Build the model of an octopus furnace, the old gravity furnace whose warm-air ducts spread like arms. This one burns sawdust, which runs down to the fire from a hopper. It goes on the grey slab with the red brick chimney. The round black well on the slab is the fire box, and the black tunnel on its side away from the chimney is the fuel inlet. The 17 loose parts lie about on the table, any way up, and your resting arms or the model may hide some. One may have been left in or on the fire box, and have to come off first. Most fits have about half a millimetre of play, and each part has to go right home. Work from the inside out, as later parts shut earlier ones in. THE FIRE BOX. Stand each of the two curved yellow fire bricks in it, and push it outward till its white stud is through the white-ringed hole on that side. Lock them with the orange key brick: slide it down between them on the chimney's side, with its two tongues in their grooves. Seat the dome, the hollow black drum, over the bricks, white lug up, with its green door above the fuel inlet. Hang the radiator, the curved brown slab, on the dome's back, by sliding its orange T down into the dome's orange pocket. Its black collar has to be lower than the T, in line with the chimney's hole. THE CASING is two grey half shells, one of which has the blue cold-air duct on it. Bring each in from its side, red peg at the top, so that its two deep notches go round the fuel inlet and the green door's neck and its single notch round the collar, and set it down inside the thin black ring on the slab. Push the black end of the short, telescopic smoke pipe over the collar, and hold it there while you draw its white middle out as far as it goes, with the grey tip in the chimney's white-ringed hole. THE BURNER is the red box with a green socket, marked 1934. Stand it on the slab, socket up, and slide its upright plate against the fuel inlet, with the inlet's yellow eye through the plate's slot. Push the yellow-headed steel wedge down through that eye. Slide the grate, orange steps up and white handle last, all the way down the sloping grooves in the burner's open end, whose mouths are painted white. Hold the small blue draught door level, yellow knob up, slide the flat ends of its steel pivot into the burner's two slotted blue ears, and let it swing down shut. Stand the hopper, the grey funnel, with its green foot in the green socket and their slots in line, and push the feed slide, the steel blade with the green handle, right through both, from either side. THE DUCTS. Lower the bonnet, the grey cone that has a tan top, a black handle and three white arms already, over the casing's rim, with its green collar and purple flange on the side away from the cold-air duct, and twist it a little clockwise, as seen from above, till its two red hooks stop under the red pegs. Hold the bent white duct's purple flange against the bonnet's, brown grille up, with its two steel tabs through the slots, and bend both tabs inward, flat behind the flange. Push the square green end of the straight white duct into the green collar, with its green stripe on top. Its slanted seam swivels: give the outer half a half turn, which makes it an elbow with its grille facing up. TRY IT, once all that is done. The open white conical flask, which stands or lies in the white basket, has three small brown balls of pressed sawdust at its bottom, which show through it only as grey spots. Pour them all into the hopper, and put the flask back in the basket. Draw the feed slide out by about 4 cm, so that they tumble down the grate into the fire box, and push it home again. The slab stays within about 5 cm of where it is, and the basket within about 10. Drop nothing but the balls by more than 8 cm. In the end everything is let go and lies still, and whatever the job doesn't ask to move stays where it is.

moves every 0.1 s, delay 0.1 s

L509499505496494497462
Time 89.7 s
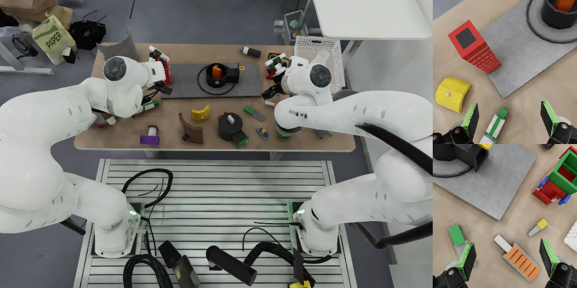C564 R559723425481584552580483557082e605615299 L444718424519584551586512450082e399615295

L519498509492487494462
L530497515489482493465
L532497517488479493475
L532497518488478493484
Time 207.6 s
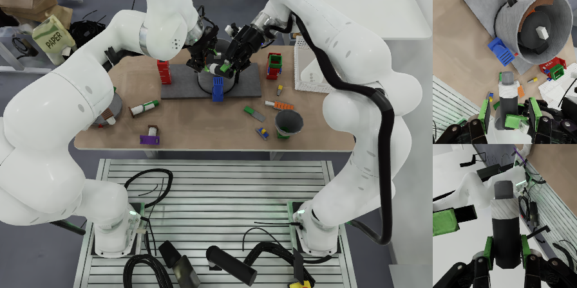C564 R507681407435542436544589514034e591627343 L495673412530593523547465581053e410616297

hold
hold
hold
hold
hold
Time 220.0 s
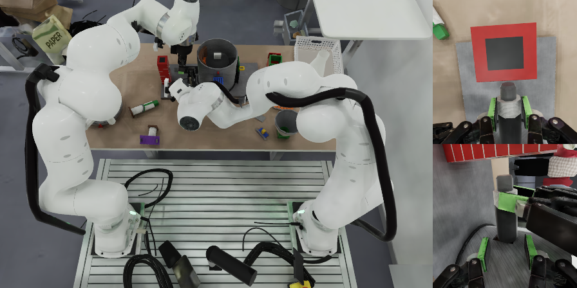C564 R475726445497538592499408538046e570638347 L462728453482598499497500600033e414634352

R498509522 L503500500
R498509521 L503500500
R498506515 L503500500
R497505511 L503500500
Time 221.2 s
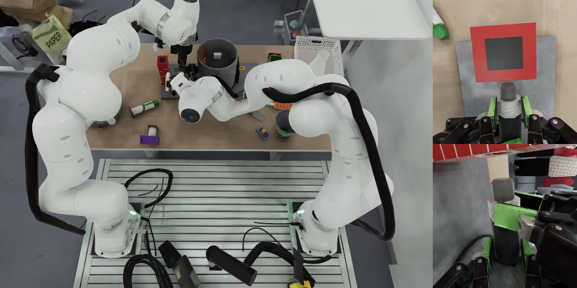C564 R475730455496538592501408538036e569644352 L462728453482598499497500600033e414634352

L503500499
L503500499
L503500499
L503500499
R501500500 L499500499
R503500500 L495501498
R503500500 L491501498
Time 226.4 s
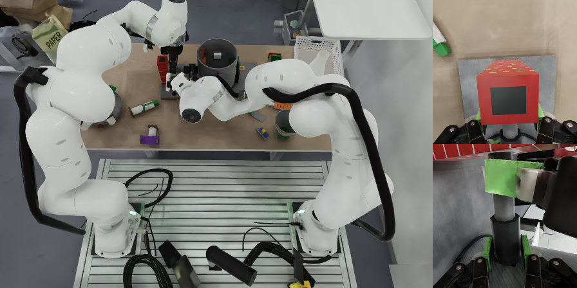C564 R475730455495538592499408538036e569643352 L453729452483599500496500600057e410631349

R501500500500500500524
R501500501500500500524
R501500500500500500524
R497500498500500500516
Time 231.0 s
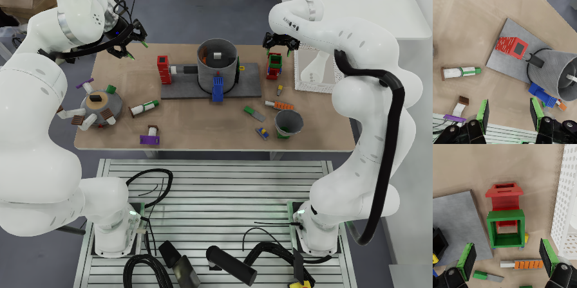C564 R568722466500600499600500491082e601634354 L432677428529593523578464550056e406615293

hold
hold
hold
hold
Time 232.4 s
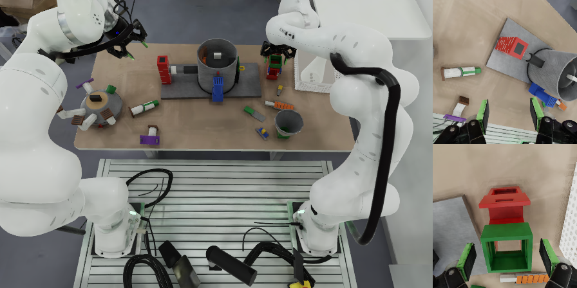C564 R568733466500600499600500490082e601636356 L432677428529593523578464550056e406615293

R500501501501499500460
R500501500501500500460
R501500500500500500460
R501500500500500500460
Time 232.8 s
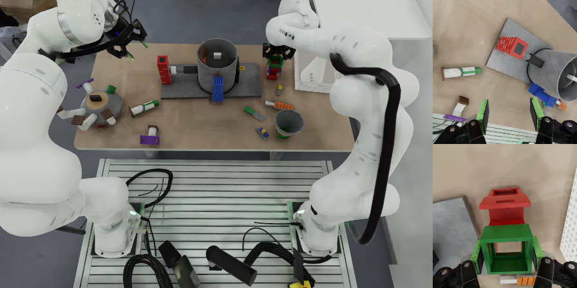C564 R568733466500600500600500491058e601635356 L432677428529593523578464550056e406615293

R500500500500500500460
R500500500500500500460
R500494500500500500460
R500488500
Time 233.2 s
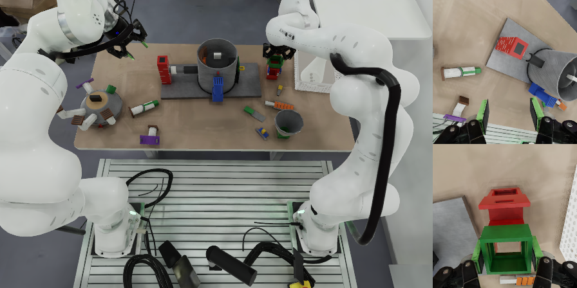C564 R568733466500600500600500491057e601635355 L432677428529593523578464550056e406615293

R497484498500493500490
R494485497500487500490
R493491496500485500490
R495494497500485500490
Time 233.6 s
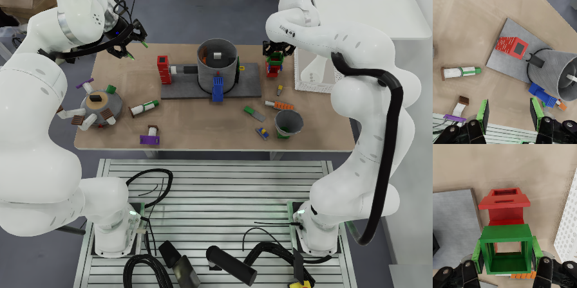C564 R567727466500600500600500504057e600634354 L432677428529593523578464550056e406615293

R494495496499483500490
R493495496499482500490
R492494496500481500490
R492494496500480501490
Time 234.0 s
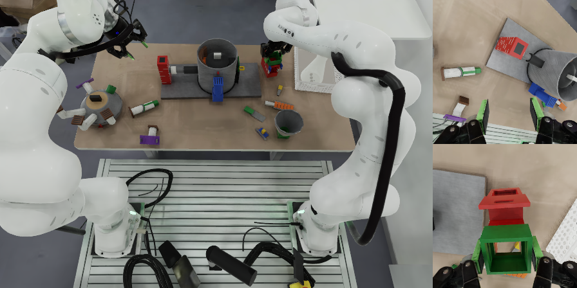C564 R564726464501600499596500529057e600634353 L432677428529593523578464550056e406615293

R492495495500479501490
R492495495500478500490
R491496495500476500490
R490495494500475500490
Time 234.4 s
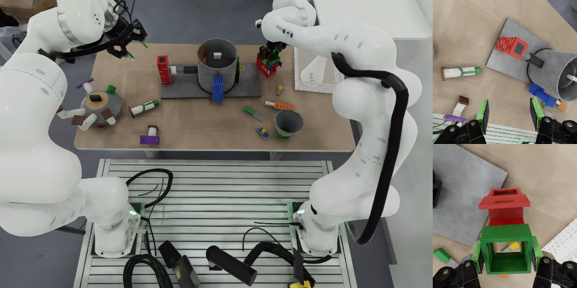C564 R560724462500600500581500558057e600633352 L432677428529593523578464550056e406615293

R491495494499475500490
R491495494499474500490
R490496495500474500490
R490497496500475501490
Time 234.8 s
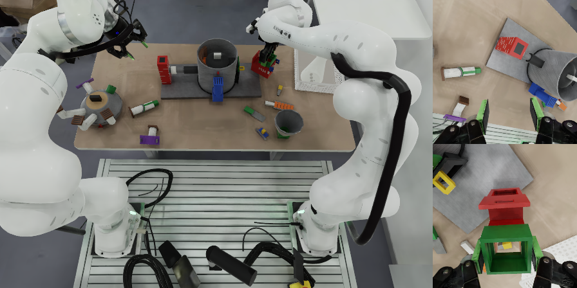C564 R556722460501600499553501585057e600632352 L432677428529593523578464550056e406615293

R491498495500477501490
R491498495500478501490
R491498495500478500490
R491499496500479500490
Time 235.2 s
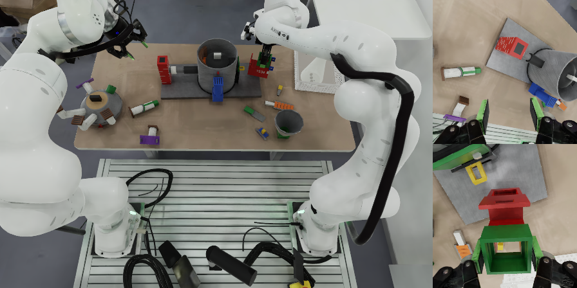C564 R552721458500600499520501598057e600632351 L432677428529593523578464550056e406615293

R493507497500482500490
R494514497500485500490
R495517499500492500490
R496514500
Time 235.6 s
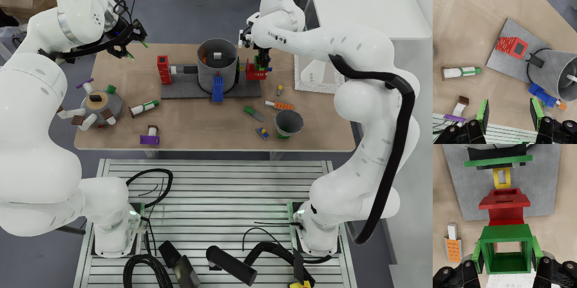C564 R549725456501600499496502600057e600632351 L432677428529593523578464550056e406615293

R499506501
R499502501
hold
hold
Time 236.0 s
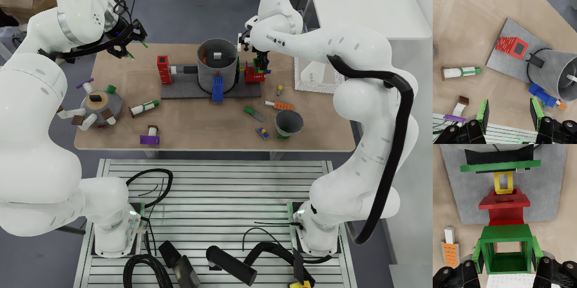C564 R549727456501600498495502600057e600633352 L432677428529593523578464550056e406615293

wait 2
R499501501
R499503501
R497505500
R497506500
R495504500
R494502501
R492501501
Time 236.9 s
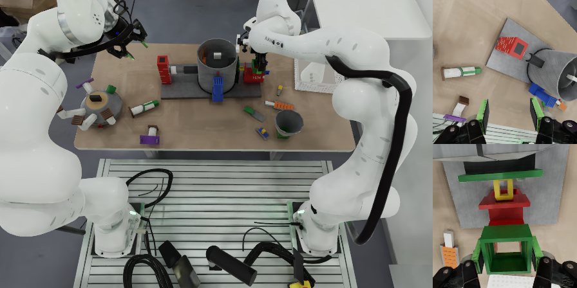C564 R547729456501600499495501600057e599633353 L432677428529593523578464550056e406615293

R492501501
R493500500
R493500500
R493500500
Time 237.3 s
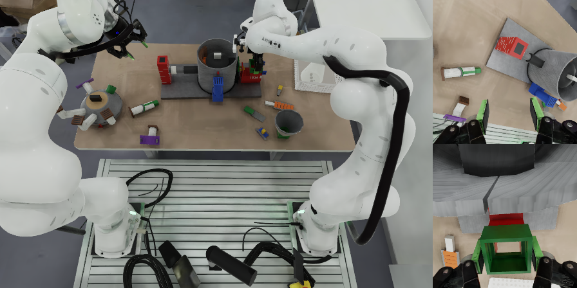C564 R544729456501600499495501600057e598634354 L432677428529593523578464550056e406615293

R493500500
R493500500
R492501500
R493501501
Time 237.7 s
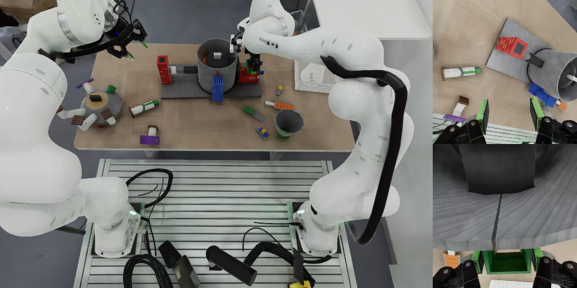C564 R541729456501600499495501600057e597635354 L432677428529593523578464550056e406615293

R494501501
R494501501
R494501500
R494501500
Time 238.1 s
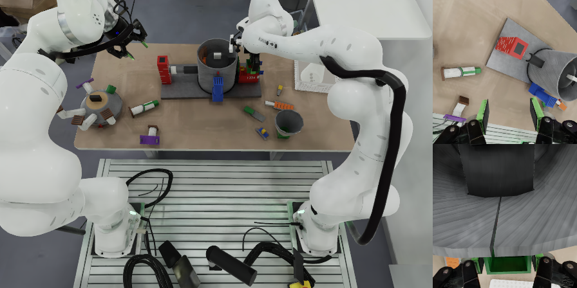C564 R541729456502600499496502600057e597635355 L432677428529593523578464550056e406615293

R494501500
R494501500
R494501500
R494501500
R497501500
R499500500
R499500500500500501524
R499501500500500500524
R499500500500500500524
R499500500500500500516
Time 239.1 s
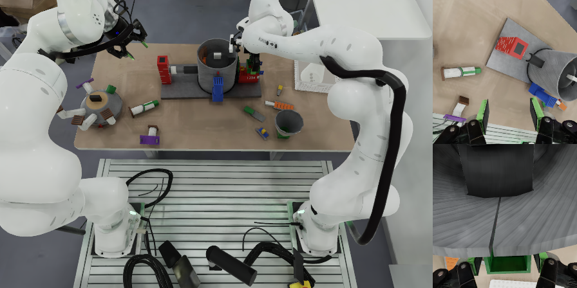C564 R541729456501600499496501600069e597635355 L432677428529593523578464550056e406615293

R500489500500500500507
R500478500
R503463498500504500500
R505458496500509501500
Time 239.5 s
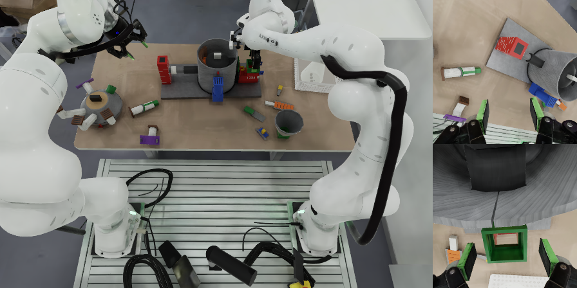C564 R541722457502600500497500600081e597634353 L432677428529593523578464550056e406615293

R513472494500518500460
R518489492500524500460
R520505491501526500460
R519506491502527500461
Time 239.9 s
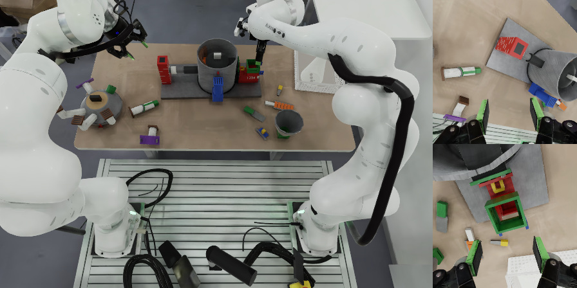C564 R547713455502600500525500597063e597630348 L432677428529593523578464550056e406615293

R518507491502527500471
R517509492501527501480
R518511492501527501490
R518510492502526500500
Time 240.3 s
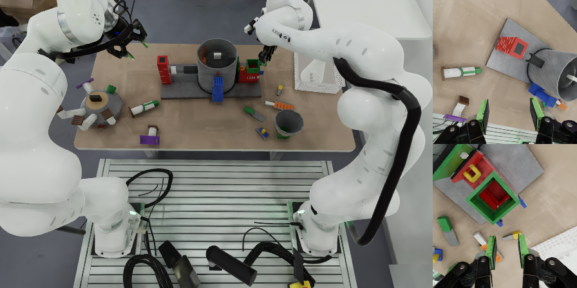C564 R556716452502600501566498575028e599626342 L432677428529593523578464550056e406615293

R516510492502526500500
R516511492502527501500
R517512493502527501500
R517512492502527501500
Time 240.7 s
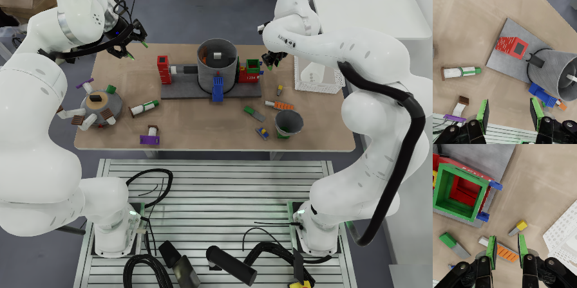C564 R563720449503600503588496548028e600624338 L432677428529593523578464550056e406615293

R515513492502526501500
R515514493502526501500
R514515494502527501500
R513516494502527501500
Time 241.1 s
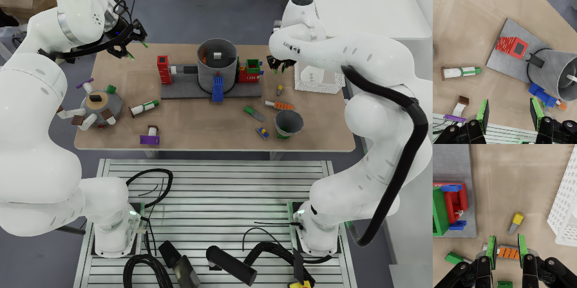C564 R570725447503600504600496509028e601622335 L432677428529593523578464550056e406615293

R513519494502526501500
R513522493502526501500
R509525496501517501500
R504526499501508501500
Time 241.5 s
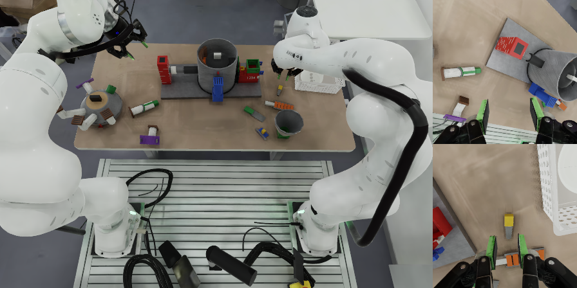C564 R576733445504600505596498472028e601622334 L432677428529593523578464550056e406615293

R500516502
R501506501
R500498500
hold
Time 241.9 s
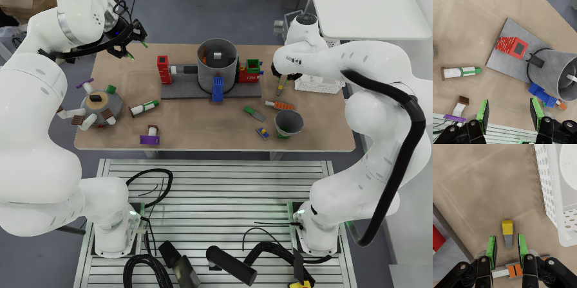C564 R577738445503600506595499468028e601623336 L432677428529593523578464550056e406615293

hold
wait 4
R501509500
R501517500499500500500
R501522501
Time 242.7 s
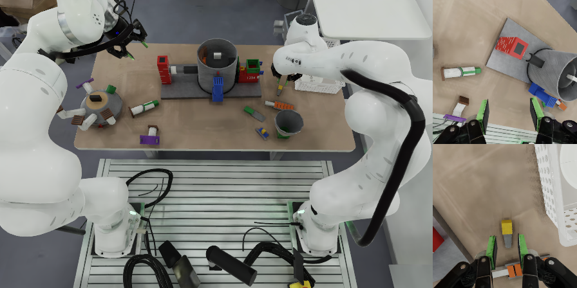C564 R577740444503600505595499468028e601623337 L432677428529593523578464550056e406615293

R500520502
R500514502
R500512501
R501507502
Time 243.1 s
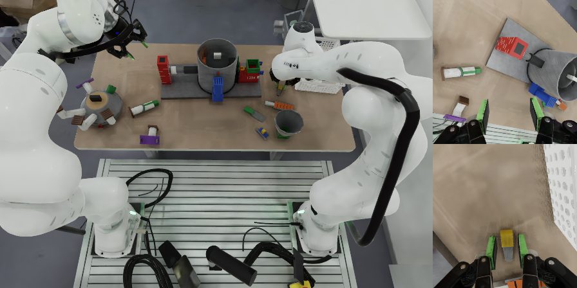C564 R577748445503600505595499468028e601625341 L432677428529593523578464550056e406615293

R501504501
R500501501500500500472
R499501500500500500472
R500500501500500500476
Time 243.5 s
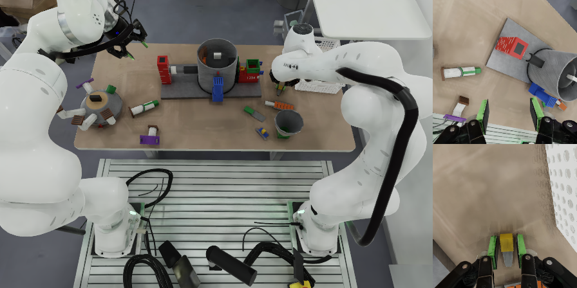C564 R577749445503600505595499468021e602626342 L432677428529593523578464550056e406615293

R500500501500500500484
R500500501500500500484
R500500500500500500484
hold
R500494500 L513494494501500498472
R500488500 L526487489502500496472
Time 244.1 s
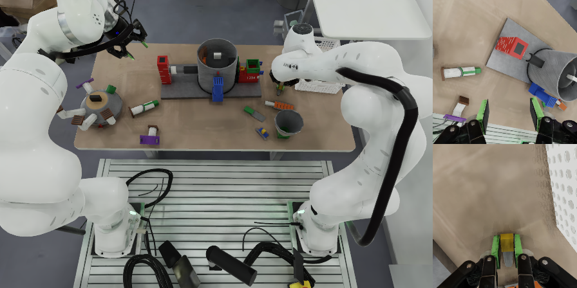C564 R577749445503600505595499467017e601625341 L433677427529593523578463550055e406616292

R493479497499500501490 L542487480504499494475
R487475494497500503490 L548493476504498493485
R475472490495500507490 L552498475505497492494
R470471488493500509490 L551496477505497492500
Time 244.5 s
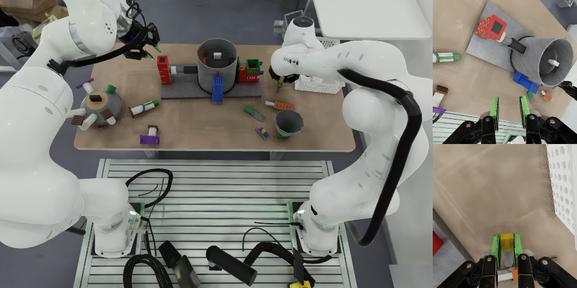C564 R573741444501600502594500467017e601624338 L450673420537589528574454549028e406617285

R462469484492500511490 L550495477505498492500
R459467484491500511490 L550496477504498492500
R455464482491501512490 L550496478504498492500
R453462482490501513490 L551496477505498492500
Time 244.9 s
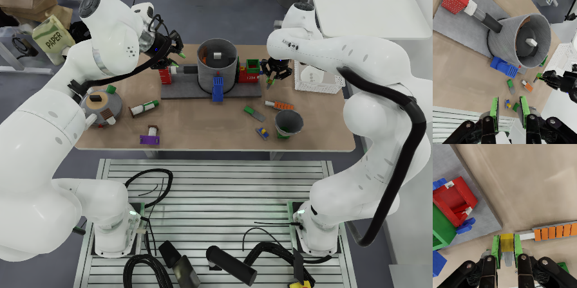C564 R558728437486599490594510466017e600623336 L472670411546582534566443548028e406619276

R452460481490501513490 L551497478505498492500
R452460482489500513490 L551498478504498492500
R451461482489501513490 L537505490503498495500
R450462482489501513490 L524512501502499497500
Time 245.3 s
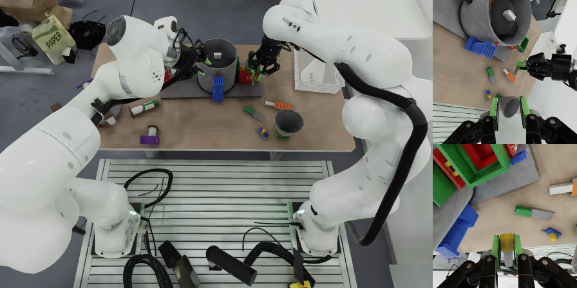C564 R538712429469592476590520463017e599622335 L494669403554574540559433545028e406620272

R451462482490501513490 L509511507
R451460482490500513490 L504503503
R452460482489500513490 L500497499
R452461483489501512490 L498500498
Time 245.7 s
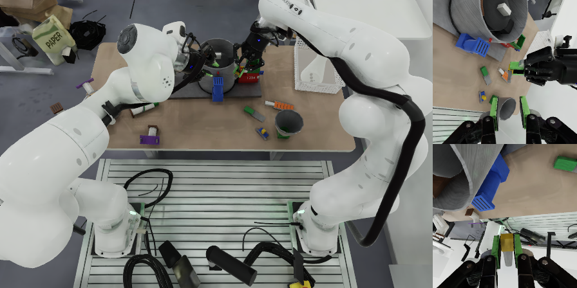C564 R518696420453580463586530458017e597624337 L498672404555573541557431545028e406619275

R461469487491501510490 L498502500
R471476490494500507490
R487488496497500504490
R496495499
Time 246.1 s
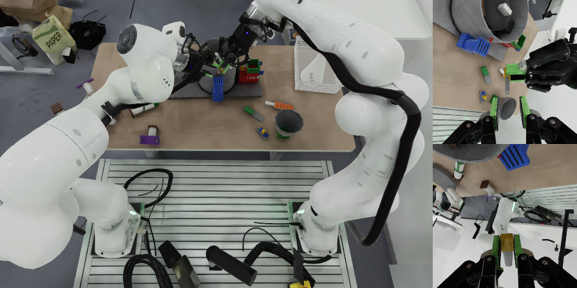C564 R504685415444570455582535454017e596625340 L498672404555573541557432545028e406620274

hold
hold
hold
hold
hold
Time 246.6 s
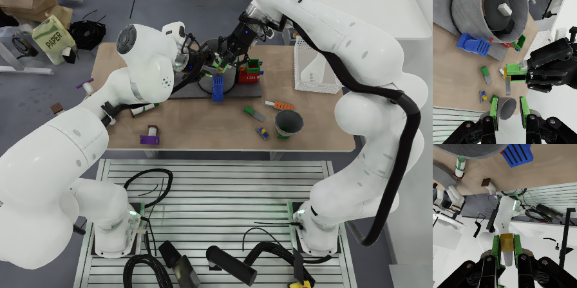C564 R503684415444569454581535453017e595625340 L498672404555573541557432545028e406620274

hold
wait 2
L505506503500499500500
L510512506
L514516509
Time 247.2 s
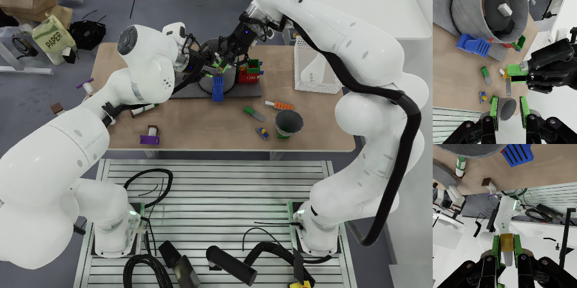C564 R503684415444569454581535453017e596625340 L498673404554573542557432545028e407619275

L513515510
L510510508
L508508506
L505504504
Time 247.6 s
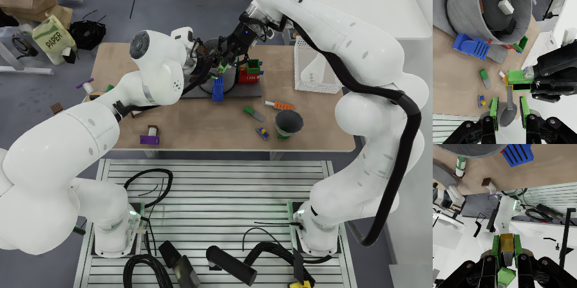C564 R503684415444569454581535453017e596625340 L503679407554573542557432546028e409618281

L504503503
L503501501500500500472
L502501501500500500472
L501500501499500500475
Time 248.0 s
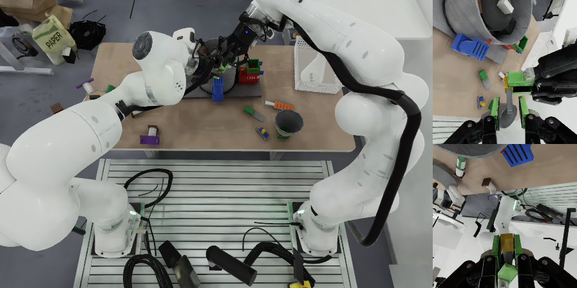C564 R503684415444569454581535453017e596625340 L504680408554573542557431545021e409618283

L501500501499500500485
L501500501499500500492
L501500501500500500492
L501500500500500500492
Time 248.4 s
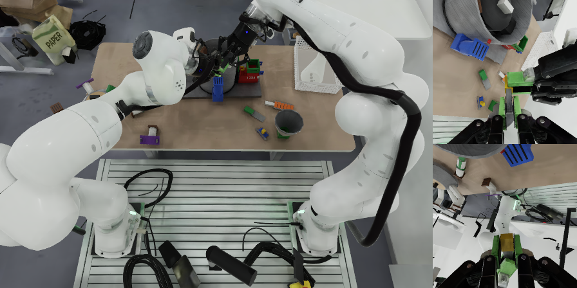C564 R503684415444569454581535453017e596625340 L504680408554573542557432546009e409617283

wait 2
R499500500500500500514
R499500500500500500513
R499500500500500500513
hold
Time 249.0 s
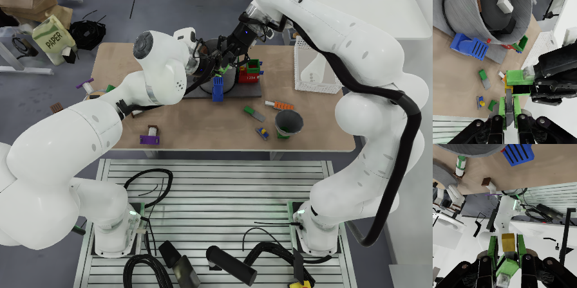C564 R503684414444569454581536454028e596625340 L504680408554573541557432546009e409617283

R506495505
R510489507
R515484510501498503500
R517484510503495507500
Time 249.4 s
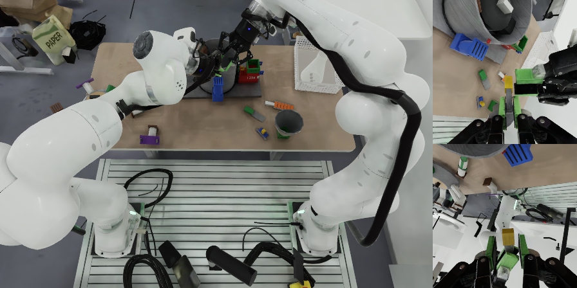C564 R505681416443569455581537454029e596625340 L504680408554573542557432546009e409617283

R515489508507493513500 L497498499502503498492
R513493504509492517500 L495495497503506495492
R510498500511492518500 L495497498504508491492
R509499500512491519500 L497500498505509490492
